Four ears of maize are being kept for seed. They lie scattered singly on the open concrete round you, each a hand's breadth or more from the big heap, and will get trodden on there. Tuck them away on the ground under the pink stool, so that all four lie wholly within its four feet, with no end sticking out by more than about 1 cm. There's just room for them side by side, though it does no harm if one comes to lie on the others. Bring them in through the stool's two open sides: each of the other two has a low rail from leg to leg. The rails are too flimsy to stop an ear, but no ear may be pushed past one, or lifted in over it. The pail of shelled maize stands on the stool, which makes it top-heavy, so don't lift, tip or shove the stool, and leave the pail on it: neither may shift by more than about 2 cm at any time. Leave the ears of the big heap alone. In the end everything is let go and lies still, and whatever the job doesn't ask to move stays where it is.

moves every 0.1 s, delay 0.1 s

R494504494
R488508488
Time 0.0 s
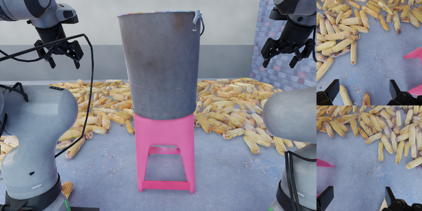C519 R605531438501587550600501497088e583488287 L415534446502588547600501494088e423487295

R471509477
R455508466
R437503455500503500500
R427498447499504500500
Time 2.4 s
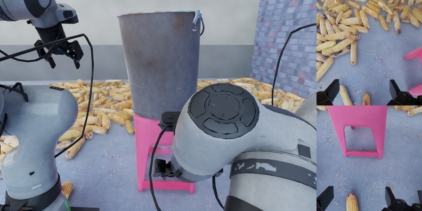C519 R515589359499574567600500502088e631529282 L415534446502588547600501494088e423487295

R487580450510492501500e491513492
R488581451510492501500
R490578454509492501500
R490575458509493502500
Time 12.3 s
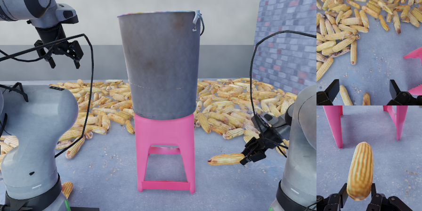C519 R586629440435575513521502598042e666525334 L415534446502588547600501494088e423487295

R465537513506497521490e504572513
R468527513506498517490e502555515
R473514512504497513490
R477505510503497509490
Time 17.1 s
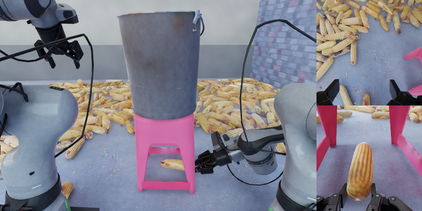C519 R535644449415551514515498599042e663552379 L415534446502588547600501494088e423487295

R478515509497503500490
R483517509497503500490
R485518508497503500490
R489516508498503501490
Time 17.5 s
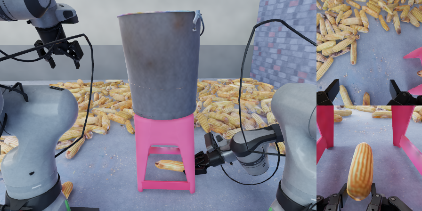C519 R529646450416552514515498599042e659552387 L415534446502588547600501494088e423487295

R491513507498503501490
R493510507498503501490e492506511
R494508507498503501490e492504511
R494507506
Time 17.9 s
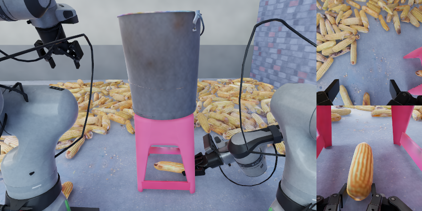C519 R529648451416552514516499599042e658554389 L415534446502588547600501494088e423487295

R494506505
R495505504
R497504503
R499503502500501500514
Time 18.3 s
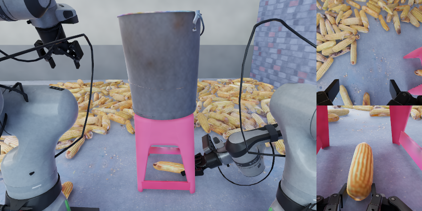C519 R527649452416552515517500599042e657554391 L415534446502588547600501494088e423487295

R500502501500501500511
R500501500500500501511
R500501499500500500505
Re500500500
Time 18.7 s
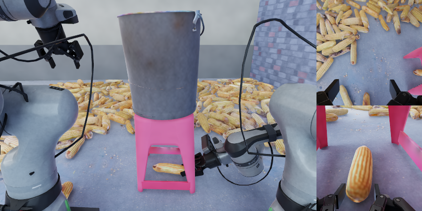C519 R527650453416552515518500598053e656554392 L415534446502588547600501494088e423487295

R502501499
R502501500
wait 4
R509496498
R518493497
R531487495
R542481491
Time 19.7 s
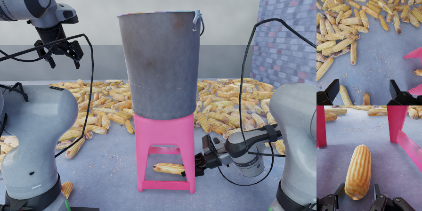C519 R529650453416552516519500598053e658554390 L415534446502588547600501494088e423487295

R550473488499497499536
R555468485499495498536
R564466482499488495534
R571467480499481493525
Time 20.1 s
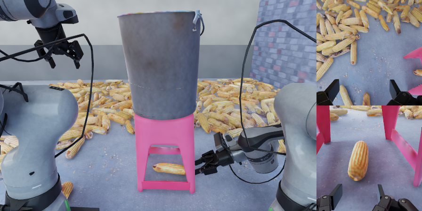C519 R542645452416552516518499598068e664550376 L415534446502588547600501494088e423487295

R578470478499476492516
R581473478499473491507e508448466
R584477478499472492500e503454478
R585479480499471494500
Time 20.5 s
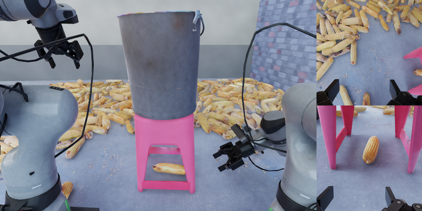C519 R565637448417556499497498600089e668540361 L415534446502588547600501494088e423487295

R587480480498469496500
R590480481498469498500
R593482483497468500500
R595483484496468502500
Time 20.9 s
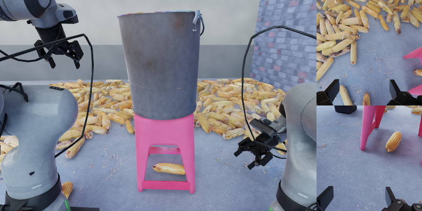C519 R590631441423559476468498595089e668531358 L415534446502588547600501494088e423487295

R596488487495466503500e492501540
R596492492494465503500e489507553
R592500499494465502500
R588509505494465501500
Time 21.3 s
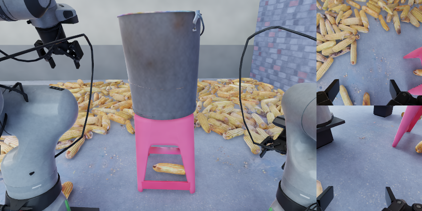C519 R618628435433556452440497580089e667530365 L415534446502588547600501494088e423487295

R575519510495468500500
R563524512495472499500
R546521513496479498500
R535516511496484498500
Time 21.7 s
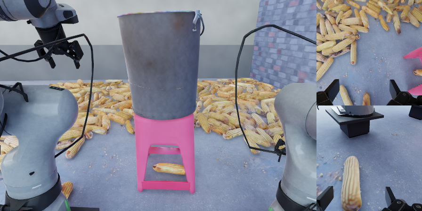C519 R639633435450555432418497557089e663534381 L415534446502588547600501494088e423487295

R524507508497491498500e487518524
R518500506497495498500e492512514
R514496504497498498500
R512494504498499498500
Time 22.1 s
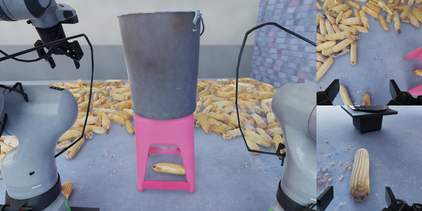C519 R643638436457553427413497549089e660539388 L415534446502588547600501494088e423487295

R510493505498499497500
R509492505498499497500
R506493505498499497500
R503496504
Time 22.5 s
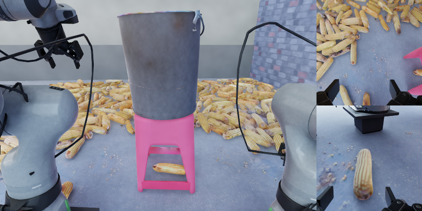C519 R645637436458553426413498549089e659540389 L415534446502588547600501494088e423487295

R501499503
hold
hold
hold
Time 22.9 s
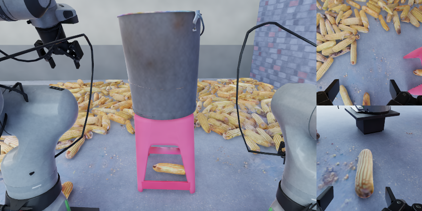C519 R646636438459553425412499547089e659540391 L415534446502588547600501494088e423487295

hold
hold
hold
hold
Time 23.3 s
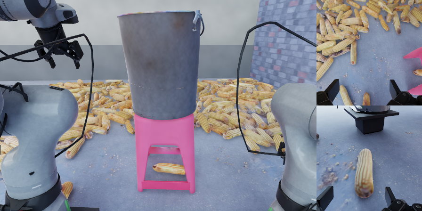C519 R646637438459552425412500548089e658541391 L415534446502588547600501494088e423487295

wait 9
R497507498501499500500
R495515497501498500500
R493526492
R491536488501498500500
R491537486
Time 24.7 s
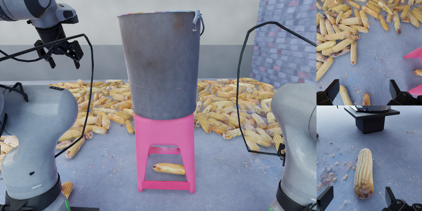C519 R645639436460552425412500547089e659541390 L415534446502588547600501494088e423487295

R492534486
R493527488
R495521490
R498514494502500499488
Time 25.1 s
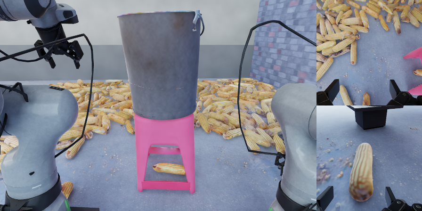C519 R642647432460551424411500546089e659545389 L415534446502588547600501494088e423487295

R499510497502499499488
R500507500502499499483
R500506501501499499492
R501506501501500499486
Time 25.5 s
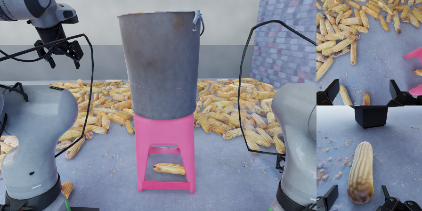C519 R641649431460552424411499546073e660546388 L415534446502588547600501494088e423487295

R501506501501500499493
R501506501501500499460
R500504500501500499460e499496502
R500503500500500499460e499495503
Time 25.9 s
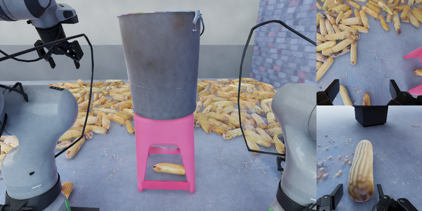C519 R642650431461553425411500546059e660546388 L415534446502588547600501494088e423487295

R500501499500500500460
R501498500500499500460
R501498500500499500460
R501498500500499500460
